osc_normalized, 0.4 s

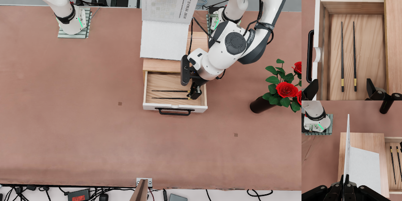R 232 84 489, 2 38 -92, 100 -3 0, 4. L 542 201 253, -1 -21 -98, -100 4 0, 89. Camera 880 23 1045, -32 0 -95, -1 100 1

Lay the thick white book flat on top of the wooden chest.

[-0.153, 0.007, -0.249, 0.000, 0.000, 0.000, 0.99, 0.000, 0.000, 0.000, 0.000, 0.000, 0.000, -1.00]
